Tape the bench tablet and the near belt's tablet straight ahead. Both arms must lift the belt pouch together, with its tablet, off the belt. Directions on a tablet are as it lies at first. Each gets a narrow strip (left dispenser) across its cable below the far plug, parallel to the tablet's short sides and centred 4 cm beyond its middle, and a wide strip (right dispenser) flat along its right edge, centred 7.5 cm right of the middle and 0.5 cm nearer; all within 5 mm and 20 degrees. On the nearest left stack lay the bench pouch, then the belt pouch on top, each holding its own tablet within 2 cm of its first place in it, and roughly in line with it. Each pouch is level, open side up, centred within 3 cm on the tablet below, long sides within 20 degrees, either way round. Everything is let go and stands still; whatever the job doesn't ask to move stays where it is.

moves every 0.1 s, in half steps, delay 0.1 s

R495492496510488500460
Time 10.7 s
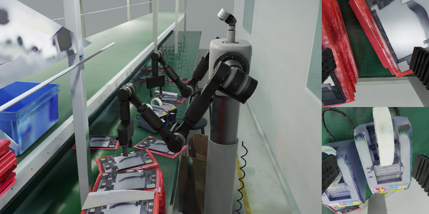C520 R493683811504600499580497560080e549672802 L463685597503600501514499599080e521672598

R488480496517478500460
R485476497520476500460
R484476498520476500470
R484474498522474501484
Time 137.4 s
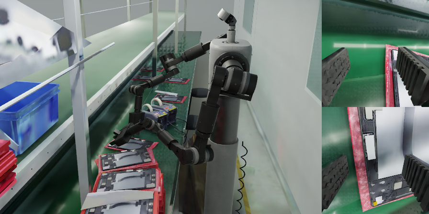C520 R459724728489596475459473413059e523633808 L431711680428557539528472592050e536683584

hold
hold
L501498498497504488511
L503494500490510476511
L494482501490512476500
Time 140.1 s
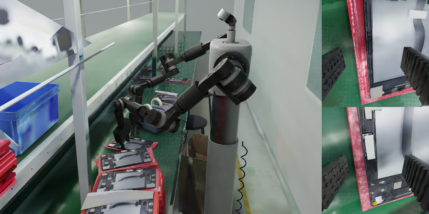C520 R459724727489596475459473413059e523633808 L449723691510596526535472590060e498646609

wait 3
R501504498 L499506502
R500508500 L499510502
R500508500 L500510503
R500508497 L500510503
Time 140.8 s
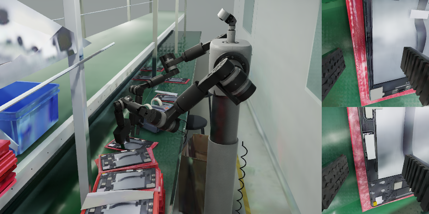C520 R459724728489596475459473413059e523633808 L449724691510596526535472590060e498646609

R500508497 L499508502e511512508
R501506498 L499508502e511512508
R500506500 L505508506
R498506499 L502506501
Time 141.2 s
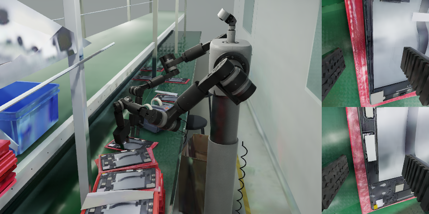C520 R459726727489596475459473413059e523634807 L448725692510596526535472590060e500647611

R501506498 L500506500
R501504498 L500506503
R500504500 L500504503
R500504500 L500504500
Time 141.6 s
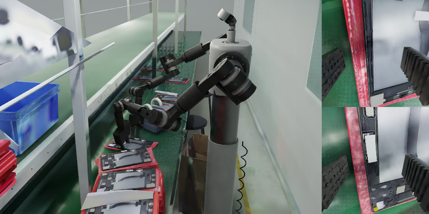C520 R459727727489596475459473413059e523634807 L448727692510596526535472590060e500647612

R501504498 L499504502
R500504497 L499504502
R498504499 L499504502
R500504500 L502506501
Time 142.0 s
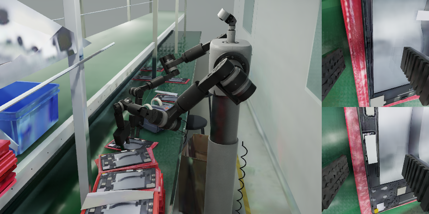C520 R459728727489596475459473413059e523635806 L448728692510596526535472590060e500647613

R500504500 L502504501
R500504500 L500504500
R501504498 L499504502
hold
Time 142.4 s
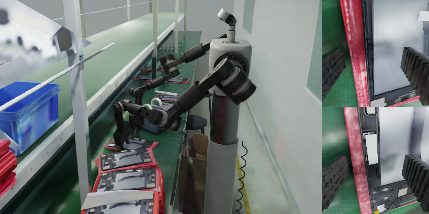C520 R459728727489596475459473413059e523635806 L448729693510596526535472590060e500647613

hold
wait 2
R499502502500498503500 L501504498502500501500
R497504500 L500504500
R499504502 L501506498
